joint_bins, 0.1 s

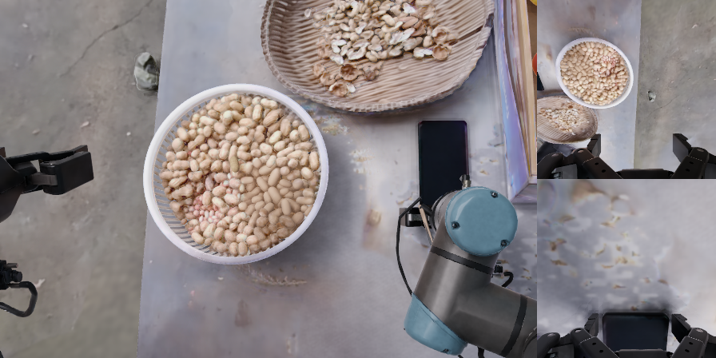R joints 69 -85 149 -164 -86 -20, 390 -197 8, 20 0 -98, 0 100 0, 88. L joints 72 -127 112 -103 -82 -17, 372 268 426, 48 -1 -88, -1 100 -2, 88. Camera 197 -59 1021, 24 14 -96, 3 -99 -14

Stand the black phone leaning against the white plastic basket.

133 135 112 146 125 132 255 128 128 128 128 128 128 255
